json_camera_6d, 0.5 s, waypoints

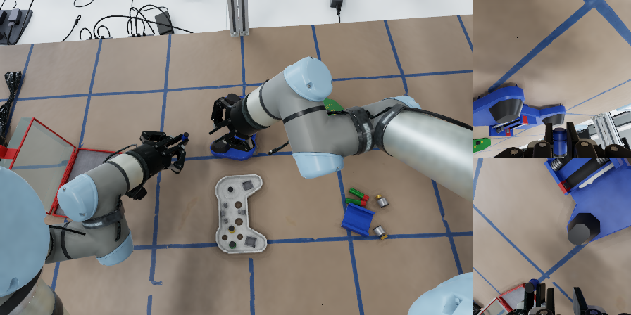R -46 -55 780, -55 24 80, 54 83 12, 21. L -142 -42 832, 48 -39 78, -73 -67 12, 16. Camera 823, -6 -41 -91
{"right": {"position": [-0.046, -0.055, 0.780], "rotation": [0.643, -0.497, 0.583, 0.538, 0.834, 0.119], "gripper": 0.021}, "left": {"position": [-0.142, -0.042, 0.832], "rotation": [-0.478, 0.631, 0.611, -0.734, -0.669, 0.118], "gripper": 0.016}}

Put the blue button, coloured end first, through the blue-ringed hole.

{"right": {"position": [-0.046, -0.054, 0.780], "rotation": [0.643, -0.497, 0.583, 0.538, 0.835, 0.119], "gripper": 0.021}, "left": {"position": [-0.083, -0.034, 0.812], "rotation": [-0.619, 0.292, 0.729, -0.534, -0.837, -0.118], "gripper": 0.000}}
